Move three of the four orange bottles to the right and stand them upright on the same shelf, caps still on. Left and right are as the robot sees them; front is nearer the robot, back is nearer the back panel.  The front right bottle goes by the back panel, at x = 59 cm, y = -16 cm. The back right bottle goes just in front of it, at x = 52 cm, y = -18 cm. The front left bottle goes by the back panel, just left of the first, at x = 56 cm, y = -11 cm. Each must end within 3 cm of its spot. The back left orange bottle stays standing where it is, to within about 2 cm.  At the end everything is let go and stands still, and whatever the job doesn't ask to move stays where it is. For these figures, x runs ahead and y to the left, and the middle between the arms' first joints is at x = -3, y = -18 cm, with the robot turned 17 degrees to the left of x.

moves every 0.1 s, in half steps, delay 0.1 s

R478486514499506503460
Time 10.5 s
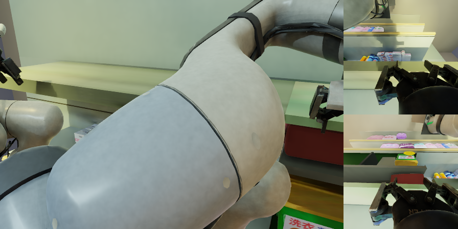C519 R586552368523589540412502547088e475549298 L356552490521588542410501544088e364548357

R457470530498512505460
R435456544496518509460e458466545
R443462537497516506474e454462549
R439464535495518507489
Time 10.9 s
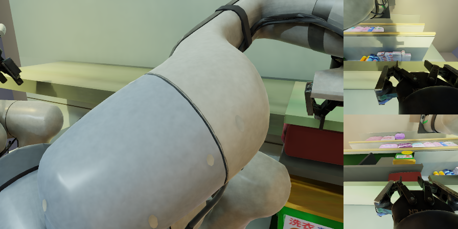C519 R580548373524589538414501551046e473548300 L356552490521588542410501544088e364548357

R437470531493522508500
R426466539494524510500
R442472531495518507500e454478554
R438472533495518507500e453484557
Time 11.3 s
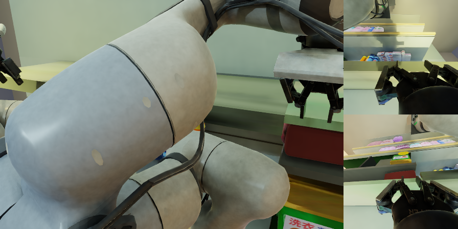C519 R571544378525591533419501558046e466546306 L356552490521588542410501544088e364548357

R431474532497520506500
R420472538496524509500
R436474529497518506500
R433476531497518506500
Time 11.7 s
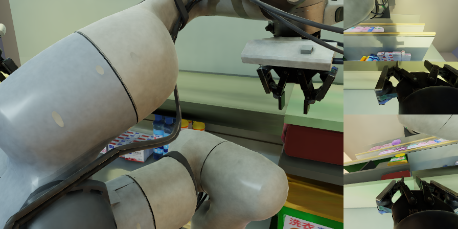C519 R561541383525593527424501565046e461545311 L356552490521588542410501544088e364548357

R425480533499518507500
R411480541499520507500
R428482531500516504500
R425484529499516503500
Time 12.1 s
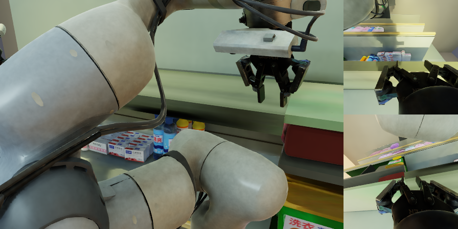C519 R551539389524594523429501571046e459545315 L356552490521588542410501544088e364548357

R420488529502518504500
R407490534502518504500
R425492526503516501500
R424496527502514499500
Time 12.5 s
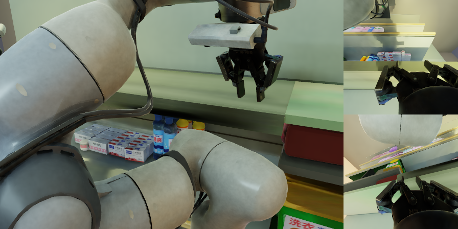C519 R540538393524595519434501575046e457546318 L356552490521588542410501544088e364548357

R418498530504514500500e487536505
R407502534504514503500e493536499
R424500527504512500500
R419504527504508500500
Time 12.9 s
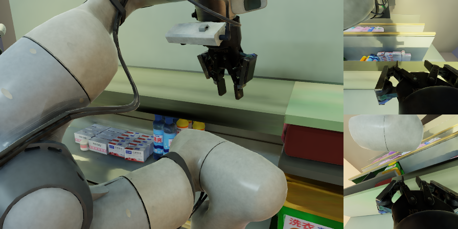C519 R530539398524596516439502579046e455548319 L356552490521588542410501544088e364548357

R414508530505506502500e514530470
R402512534505506502500e520528460
R420510524504504500500
R417514523506498499500
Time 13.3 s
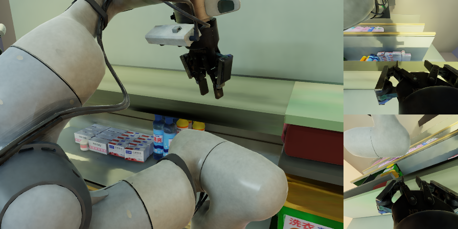C519 R520540402525596515442503581046e455550318 L356552490521588542410501544088e364548357

R414520525509496500500e534528446
R405526530509494500500e538530444
R424522522508496498500
R425528524511492494500
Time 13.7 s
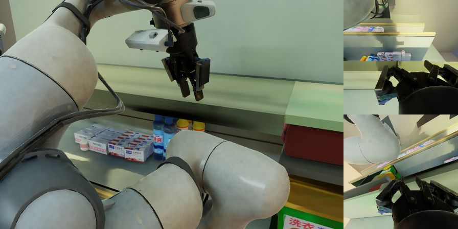C519 R509543406525595516440503580046e459552312 L356552490521588542410501544088e364548357

R426536528512488493500e550534437
R421544535516486492500e556538434
R437540527515488494500
R444552523517486493500
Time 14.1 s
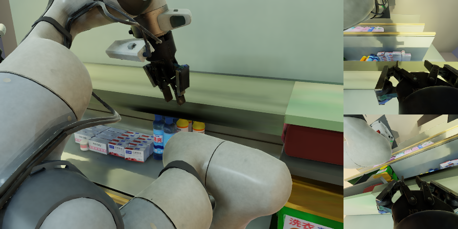C519 R499547410529594520436504576046e465554305 L356552490521588542410501544088e364548357

R451564524519484492500e569552434
R451576531522484491500e574562434
R465564523519488492500
R472570519520492491500
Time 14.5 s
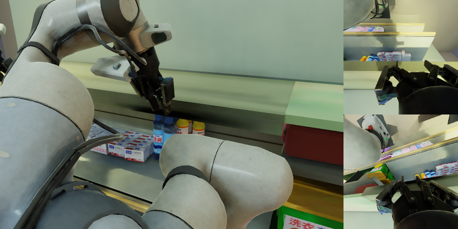C519 R491556414532591526430504571046e473557297 L356552490521588542410501544088e364548357

R482574521525494491500e585552443
R484586529526496489500e594550443
R489570522523496492500
R498572522523500492500
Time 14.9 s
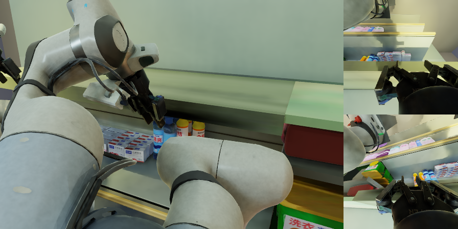C519 R488567418539586534428505570046e483561291 L356552490521588542410501544088e364548357

R503572528525502491500e569536468
R511580537527506488500e561536474
R511562530522506491500
R516562535521506489500
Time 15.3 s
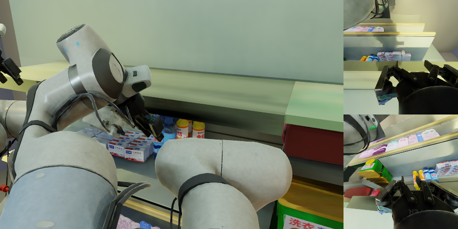C519 R489578422546578541430504571046e491564287 L356552490521588542410501544088e364548357

R521562543521504489500e534492487
R526568554525506487500e525480491
R533572562526504484500
R533574562521504484500
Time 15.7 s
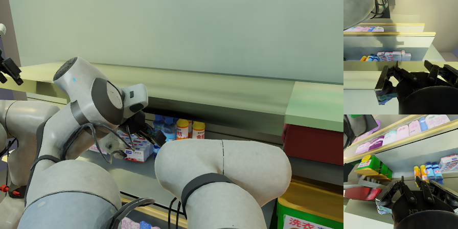C519 R492586429555568549433502574046e493566286 L356552490521588542410501544088e364548357

R535568565521502484500e482450509
R540556572521500484500e464448517
R543552577521500484500
R547550579518500483500
